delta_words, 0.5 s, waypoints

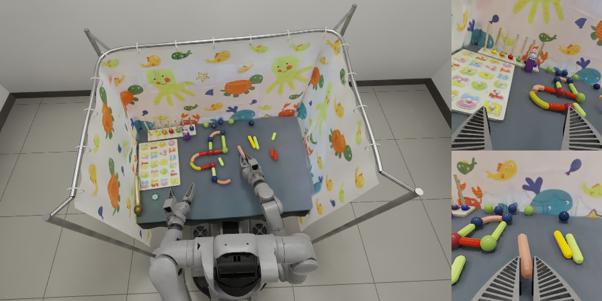R 97 1244 633, -25 44 86, 96 -1 28, 17. L -234 1201 435, 0 38 93, 94 -33 14, 119. Camera 1296, -1 88 48, 100 1 0

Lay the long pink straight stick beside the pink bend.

R left 62 down 21 near 79 tipnear 3 ccw 2 close 13
